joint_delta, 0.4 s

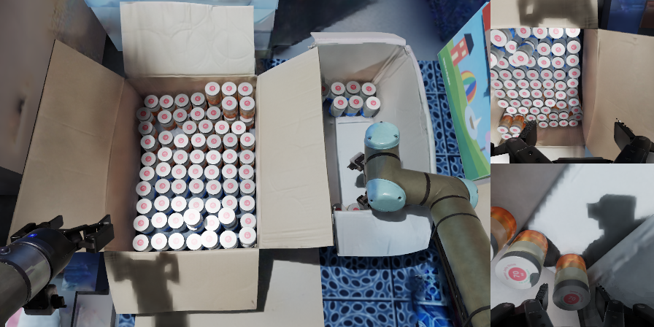R joints 81 -72 106 -105 -109 -224, 469 -331 91, -35 -27 -90, 62 -78 0, 56. L joints 73 -127 111 -102 -83 -15, 372 367 441, 48 -1 -88, -1 100 -1, 88. Camera 309 57 1073, 27 1 -96, 2 -100 -1

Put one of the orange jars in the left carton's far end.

R497503511485499497499
